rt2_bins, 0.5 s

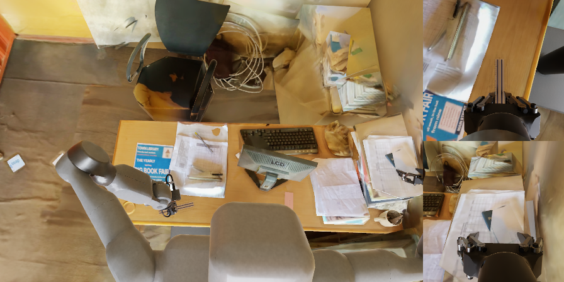R 431 -790 195, 62 10 -78, 11 -99 -4, 88. L 263 205 31, 4 -15 -99, -96 -27 0, 21. Camera 13 33 1465, 38 1 -93, 4 -100 0

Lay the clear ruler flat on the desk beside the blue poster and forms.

0 136 126 123 128 127 129 1 127 135 119 128 129 126 255
